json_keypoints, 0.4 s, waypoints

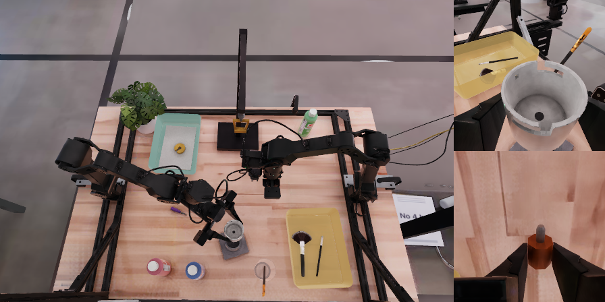R 41 -131 63, 0 -3 -100, 100 -2 0, 19. L -162 2 176, -49 -76 -43, -84 54 -1, 58. Camera -296 12 1025, 43 2 -90, 1 -100 -1
{"right": {"points": [41.0, -127.6, 183.1, 21.4, -130.4, 63.1, 60.7, -131.3, 63.2]}, "left": {"points": [-103.3, 93.6, 226.8, -194.5, 23.2, 175.4, -129.0, -18.9, 175.7]}}

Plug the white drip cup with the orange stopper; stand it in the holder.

{"right": {"points": [21.9, -140.6, 195.6, 7.8, -91.1, 86.3, 35.0, -91.2, 86.2]}, "left": {"points": [-73.9, 102.3, 242.7, -145.5, 14.7, 191.1, -85.6, -10.2, 191.4]}}
